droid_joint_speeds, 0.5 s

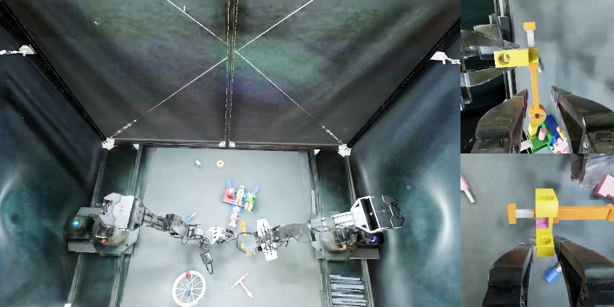R joints 7 -6 44 -1 28 -6, -45 -127 78, -4 39 -92, 97 24 6, 17. L joints -3 21 39 -2 -39 89, -21 -45 74, -5 -92 -39, -3 39 -92, 26. Camera -202 5 1269, 43 -2 -90, 2 -100 3

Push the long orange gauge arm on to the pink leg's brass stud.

[0.00, 0.00, 0.00, 0.00, 0.00, 0.00, 1.00, 0.00, 0.00, 0.00, 0.00, 0.00, 0.00, 0.57]
